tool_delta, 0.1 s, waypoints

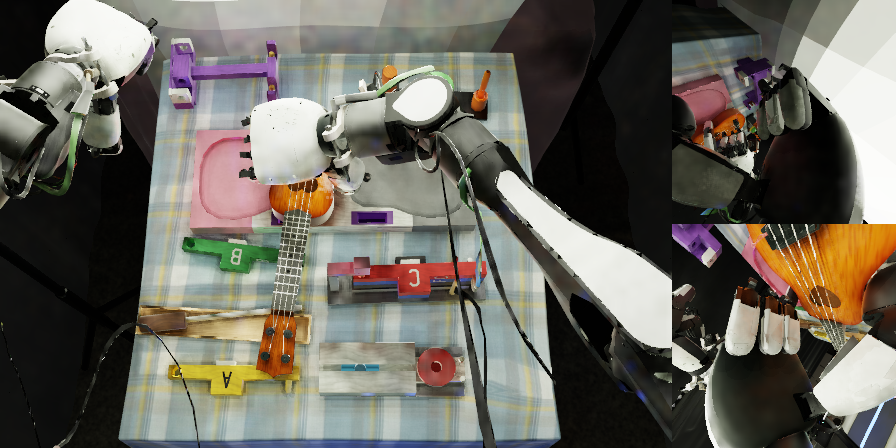R -63 820 365, -6 96 -27, 99 2 -14, 74, tips 39 124 72, 43 26 87, 26 79 3, 39 82 -12, 57 74 -22. L -272 736 424, 14 99 -4, 24 0 97, 85, tips 17 -128 83, 20 -20 91, 19 -76 14, 35 -76 4, 52 -75 -7. Camera 869, -3 94 34, 100 3 0

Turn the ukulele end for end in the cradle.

R500500502499501500456 L500500500500500499506t500501500i500499500
